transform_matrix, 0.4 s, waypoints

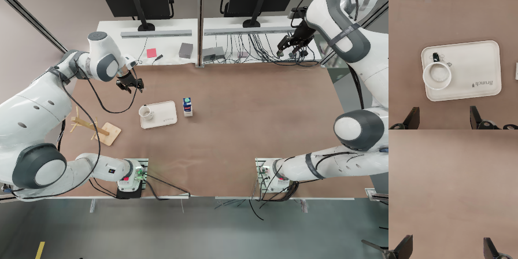R 580 -457 493, 5 5 -100, 17 -98 -4, 85. L 451 407 353, -1 2 -100, 10 -99 -2, 62. Camera -41 32 1055, 32 2 -95, 0 -100 -2
right matrix: 0.983 0.174 0.055 0.580 0.172 -0.984 0.048 -0.457 0.062 -0.038 -0.997 0.493; gripper: 0.085
left matrix: 0.995 0.100 -0.007 0.451 0.100 -0.995 0.022 0.407 -0.005 -0.023 -1.000 0.353; gripper: 0.062

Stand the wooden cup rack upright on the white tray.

left matrix: 0.996 0.085 -0.007 0.394 0.085 -0.996 0.001 0.555 -0.007 -0.002 -1.000 0.381
